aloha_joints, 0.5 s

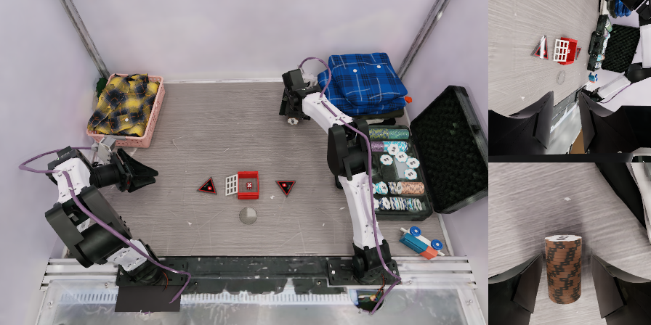R joints 18 144 123 -35 19 26, 574 -157 18, 60 -13 -79, -23 -97 -1, 58. L joints 37 83 55 -63 63 8, 244 304 159, 53 -71 -46, 18 -44 88, 33. Camera -179 21 955, 50 2 -87, 0 -100 -2
[0.649, 1.450, 0.956, -1.099, 1.093, 0.142, 0.37, 0.316, 2.516, 2.142, -0.605, 0.327, 0.457, 0.66]

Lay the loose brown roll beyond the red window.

[0.649, 1.450, 0.956, -1.099, 1.093, 0.142, 0.38, 0.316, 2.500, 2.137, -0.601, 0.305, 0.450, 0.65]
